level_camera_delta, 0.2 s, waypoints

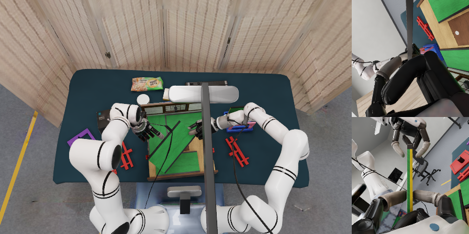R 69 987 347, -85 -6 -52, -34 82 46, 7, tips 14 97 111, 5 111 147, -8 77 94, -25 82 77, -43 75 77. L -53 954 320, 91 41 -7, -33 83 45, 30, tips 20 94 119, 44 119 142, 34 76 79, 51 74 70, 61 80 51. Camera 1238, 1 92 40, 100 -1 0

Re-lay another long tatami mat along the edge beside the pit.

R500500500500500500493t500500500l500500500 L504504496500500500499m500500500
